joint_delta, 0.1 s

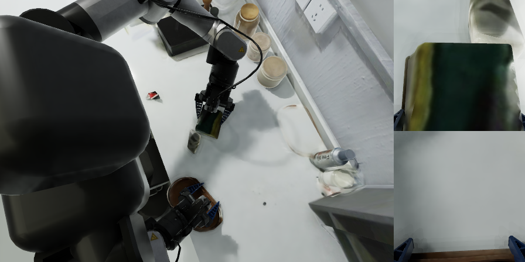R joints -7 -77 89 -138 62 63 15, 202 -199 16, 76 24 -60, 31 -95 0, 79. L joints -77 42 -95 -64 -36 -66 26, 315 56 16, -44 -55 -71, -78 63 0, 84. Camera 174 -158 825, 9 23 -97, 93 -37 0

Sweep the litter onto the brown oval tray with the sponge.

R531518507502512542505499 L503522501485503504498459
